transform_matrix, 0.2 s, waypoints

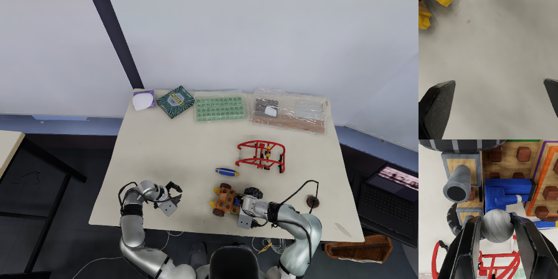R 276 -79 110, 25 -4 -97, 23 97 2, 29. L 280 219 115, 5 -40 -92, -64 69 -33, 80. Camera 71 60 1021, 48 2 -88, 4 -100 0
right matrix: -0.939 0.233 0.255 0.276 0.230 0.972 -0.039 -0.079 -0.257 0.022 -0.966 0.110; gripper: 0.029
left matrix: -0.762 -0.645 0.054 0.280 -0.609 0.688 -0.395 0.219 0.218 -0.334 -0.917 0.115; gripper: 0.080

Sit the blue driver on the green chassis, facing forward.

right matrix: -0.943 0.242 0.231 0.277 0.235 0.970 -0.058 -0.079 -0.238 -0.001 -0.971 0.103; gripper: 0.015
left matrix: -0.762 -0.645 0.054 0.280 -0.610 0.687 -0.395 0.220 0.217 -0.334 -0.917 0.114; gripper: 0.081
